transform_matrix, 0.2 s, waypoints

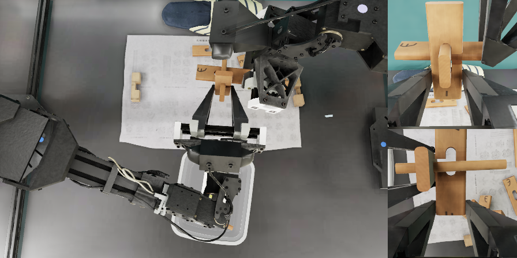R 78 -58 244, 4 35 -94, 100 -9 1, 27. L 52 -18 219, 100 -5 -1, -5 -100 3, 27. Camera -141 14 790, 22 3 -98, 3 -100 -2
right matrix: 0.083 0.996 0.040 0.078 0.933 -0.091 0.349 -0.058 0.351 0.008 -0.936 0.244; gripper: 0.027
left matrix: 0.014 -0.046 0.999 0.052 0.028 -0.999 -0.047 -0.018 1.000 0.029 -0.013 0.219; gripper: 0.027

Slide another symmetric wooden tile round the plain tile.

right matrix: 0.083 0.996 0.039 0.078 0.930 -0.091 0.357 -0.055 0.359 0.006 -0.933 0.245; gripper: 0.000
left matrix: 0.012 -0.050 0.999 0.050 0.028 -0.998 -0.050 -0.019 1.000 0.028 -0.011 0.218; gripper: 0.000
